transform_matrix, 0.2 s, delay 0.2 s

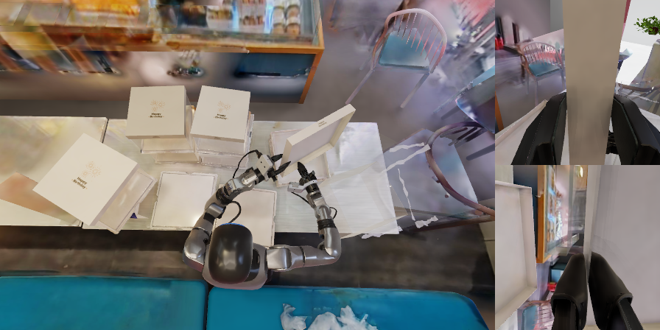R 366 -249 219, 92 38 -9, 7 5 100, 2. L 333 -168 355, 53 -85 3, -84 -53 9, 30. Camera 16 -30 1150, 35 0 -94, 2 -100 1
right matrix: -0.381 0.073 0.922 0.366 0.924 0.050 0.379 -0.249 -0.019 0.996 -0.086 0.219; gripper: 0.002
left matrix: 0.060 -0.844 0.533 0.333 0.071 -0.529 -0.846 -0.168 0.996 0.089 0.028 0.355; gripper: 0.030

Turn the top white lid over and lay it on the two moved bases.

right matrix: -0.349 -0.165 0.923 0.373 0.937 -0.082 0.340 -0.235 0.020 0.983 0.183 0.238; gripper: 0.000
left matrix: -0.171 -0.849 0.499 0.312 -0.080 -0.493 -0.866 -0.173 0.982 -0.188 0.017 0.367; gripper: 0.000
